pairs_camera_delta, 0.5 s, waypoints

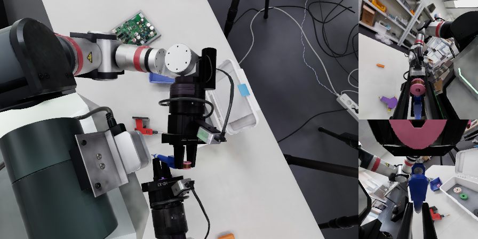R -55 121 599, -18 -95 26, 78 2 62, 16. L 13 106 515, -3 100 0, -78 -3 -63, 27. Camera 918, 0 -15 -99

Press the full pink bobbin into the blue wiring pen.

R: position x=+0 y=+0 z=+0 grip=-16 | L: position x=-4 y=+1 z=+6 rotation rx=-0.3 ry=+0.1 rz=+0.3 grip=-27
